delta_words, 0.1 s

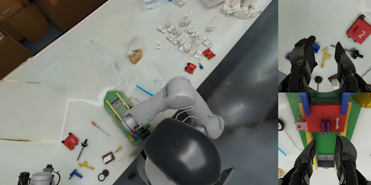R -39 1043 96, 0 100 1, -78 0 -63, 33. L -524 969 -182, -37 93 6, 5 -4 100, 32. Camera 1186, 0 95 30, 100 0 0

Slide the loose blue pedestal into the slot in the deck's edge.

R right 0 tipaway 0 open 1 L left 41 down 16 near 29 tipnear 9 cw 7 tipleft 11 close 1
